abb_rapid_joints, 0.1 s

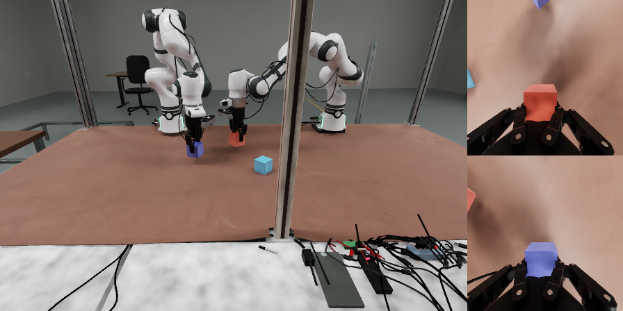R joints 16 13 9 -138 -5 150 -42, 445 -320 72, 0 -1 -100, 94 -33 0, 54. L joints -45 46 -26 -88 25 128 -22, 305 -106 72, 0 1 -100, -84 -54 0, 54. Camera 1584 -143 537, -91 1 -40, 1 100 0
T_ROB_R: MoveAbsJ [15.5,13.0,8.6,-138.1,-4.7,150.3,-42.3], vmax, fine, tool0;
T_ROB_R: g_MoveTo 54.2;
T_ROB_L: MoveAbsJ [-44.7,45.8,-25.9,-88.0,24.7,127.5,-22.1], vmax, fine, tool0;
T_ROB_L: g_MoveTo 54.4;

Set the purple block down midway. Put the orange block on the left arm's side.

T_ROB_R: MoveAbsJ [15.5,13.6,8.6,-137.6,-4.7,150.5,-42.8], vmax, fine, tool0;
T_ROB_R: g_MoveTo 13.5;
T_ROB_L: MoveAbsJ [-44.8,46.3,-25.9,-87.6,24.5,127.8,-21.4], vmax, fine, tool0;
T_ROB_L: g_MoveTo 14.7;
